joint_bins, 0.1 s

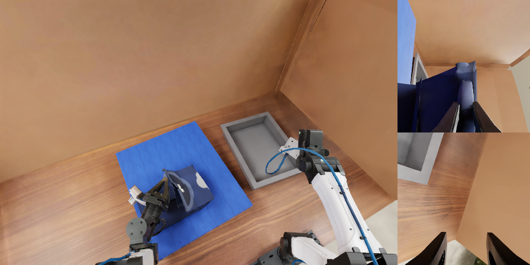R joints -26 64 56 -43 33 -63, 220 -463 235, 22 -73 -65, 31 -58 75, 33. L joints -17 98 22 82 26 -95, 361 65 210, 73 -67 11, -6 11 99, 12. Camera 30 85 905, 55 -25 -80, -41 -91 0

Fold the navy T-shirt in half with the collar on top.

128 128 128 128 128 128 93 134 129 124 128 133 127 0
